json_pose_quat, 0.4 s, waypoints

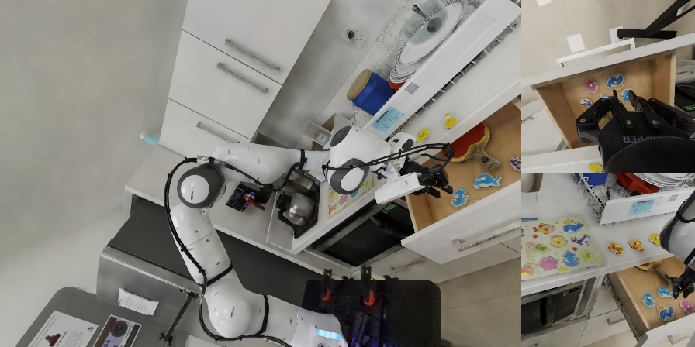R 437 -321 -26, -2 -2 -100, -2 100 -2, 32. Camera -26 -774 567, 49 86 -16, 31 -34 -89
{"arm": {"position": [0.437, -0.321, -0.026], "rotation": [0.010, 0.008, -1.000, 0.011], "gripper": 0.032}}

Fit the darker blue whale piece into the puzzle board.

{"arm": {"position": [0.439, -0.328, -0.109], "rotation": [0.001, 0.060, -0.998, 0.001]}}
